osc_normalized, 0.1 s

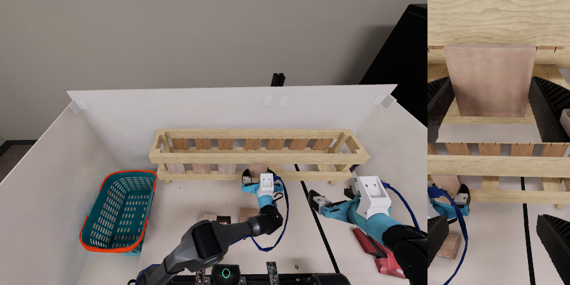R 203 -276 495, 79 4 -61, 4 -100 -1, 95. L 399 -119 316, 97 -2 -24, -2 -100 -1, 77. Camera -49 71 1009, 67 1 -74, -1 -100 -2

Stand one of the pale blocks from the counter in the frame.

[0.000, 0.000, 0.000, 0.000, 0.000, 0.000, -1.00, 0.015, -0.004, -0.010, -0.005, -0.032, 0.005, 0.25]
